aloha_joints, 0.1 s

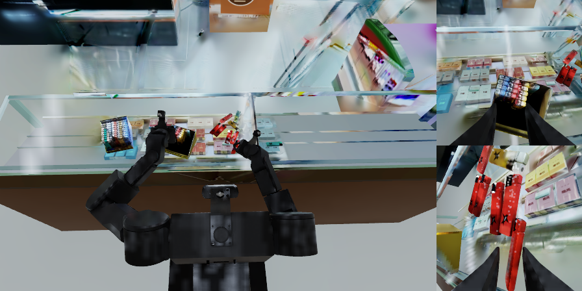R joints -18 12 19 -91 -60 -32 50, 502 -104 25, 58 51 -63, -14 -71 -69, 26. L joints 35 -38 -41 111 42 41 -62, 510 208 179, 76 -14 -64, -12 -99 7, 33. Camera -146 20 1181, 49 -2 -87, -3 -100 1
[0.618, -0.656, -0.722, 1.939, 0.726, 0.709, -1.077, 0.33, -0.315, 0.202, 0.336, -1.591, -1.054, -0.562, 0.871, 0.26]

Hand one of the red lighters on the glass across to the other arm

[0.618, -0.656, -0.722, 1.939, 0.726, 0.709, -1.077, 0.34, -0.313, 0.214, 0.335, -1.589, -1.050, -0.561, 0.875, 0.29]
